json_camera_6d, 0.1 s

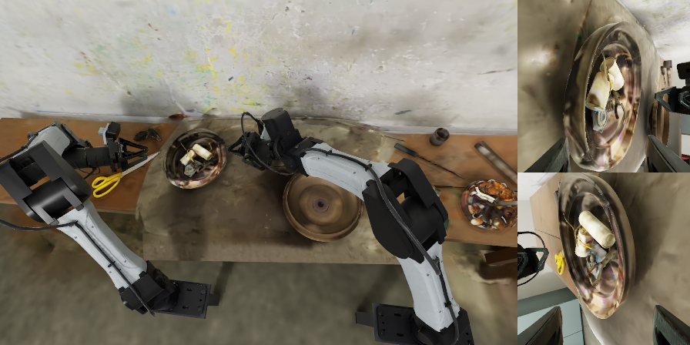R -58 -55 748, -77 4 63, 58 44 68, 59. L -355 -58 778, 86 -12 50, 42 -38 -82, 50. Camera 732, -8 -46 -88
{"right": {"position": [-0.058, -0.055, 0.748], "rotation": [0.255, -0.896, 0.363, 0.581, 0.442, 0.684], "gripper": 0.059}, "left": {"position": [-0.355, -0.058, 0.778], "rotation": [-0.291, -0.917, 0.272, 0.423, -0.378, -0.823], "gripper": 0.050}}

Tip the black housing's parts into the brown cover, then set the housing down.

{"right": {"position": [-0.062, -0.049, 0.765], "rotation": [0.256, -0.896, 0.362, 0.583, 0.442, 0.682], "gripper": 0.058}, "left": {"position": [-0.351, -0.052, 0.795], "rotation": [-0.288, -0.919, 0.268, 0.428, -0.374, -0.823], "gripper": 0.051}}
